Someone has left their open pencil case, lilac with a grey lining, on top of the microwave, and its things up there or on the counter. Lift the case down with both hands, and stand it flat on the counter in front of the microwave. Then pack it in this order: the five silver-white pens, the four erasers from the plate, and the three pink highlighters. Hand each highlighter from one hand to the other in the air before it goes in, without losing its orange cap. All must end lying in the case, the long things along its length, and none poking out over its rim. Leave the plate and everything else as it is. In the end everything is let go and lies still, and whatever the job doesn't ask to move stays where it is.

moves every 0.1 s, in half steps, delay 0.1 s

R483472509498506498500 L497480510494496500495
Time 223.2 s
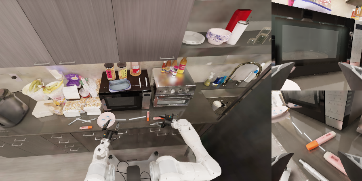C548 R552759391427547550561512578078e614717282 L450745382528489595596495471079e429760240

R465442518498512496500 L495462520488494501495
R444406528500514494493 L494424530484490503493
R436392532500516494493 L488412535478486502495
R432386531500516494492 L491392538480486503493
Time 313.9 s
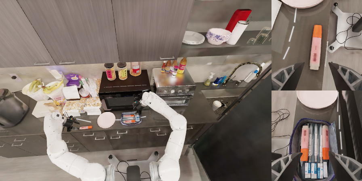C548 R493747402447585495491500600046e574685342 L361765376540590516519509402043e380695301

hold
hold
L506516506500504504500
L509532511499506508500
L515552511497510512500
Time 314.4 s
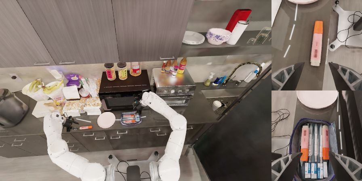C548 R493747402447585495491500600046e574685342 L360766376539591516519509402043e380695302

L517562513495512514500
L515552509497508508500
L508536503
L500524496
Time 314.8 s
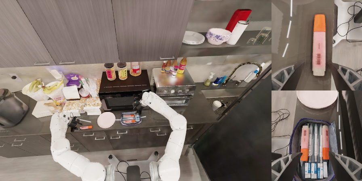C548 R493747402447585495491500600046e574685342 L364777379533593513512510401043e382698305

L500518496
L502508500498500500460
L500504498498500500460
L500500500500500500470
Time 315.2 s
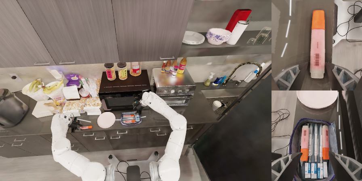C548 R493747402447585495491500600046e574685342 L364780379533593513512509401028e382699305

L498500498500500500476
L498500498500500500476
L498500498500500500476
L502472498
L506442498
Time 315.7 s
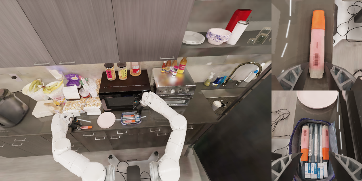C548 R493747402447585495491500600046e574685342 L364779379533593512512509401025e382698304

L551432512
L593438520498502500490
L624458527498506500490
L628476527
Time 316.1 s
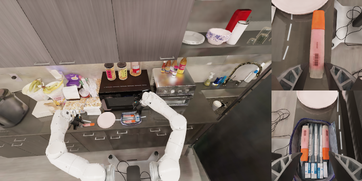C548 R493747402447585495491500600046e574685342 L372768380533594512514508401025e379693300

L631486523
L631486525500506500490
L633486525500506500490
L633484525
